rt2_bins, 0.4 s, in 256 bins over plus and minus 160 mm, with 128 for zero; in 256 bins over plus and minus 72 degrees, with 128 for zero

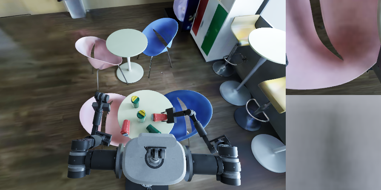R 498 -124 36, 8 75 -65, -98 -7 -21, 80. L 469 440 164, -4 3 -100, 0 -100 -3, 80. Camera -128 49 1456, 53 2 -85, 4 -100 0

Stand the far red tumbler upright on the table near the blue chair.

0 129 129 129 121 129 127 0 128 128 128 128 128 128 0
